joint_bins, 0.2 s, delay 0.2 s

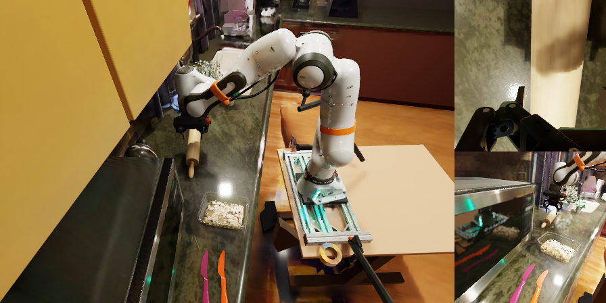R joints -9 12 -10 -117 5 131 67, 560 -184 61, 2 1 -100, 100 0 2, 79. Camera 420 647 841, -2 -69 -73, -100 3 0

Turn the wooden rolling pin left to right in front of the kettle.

128 120 127 126 126 122 129 230
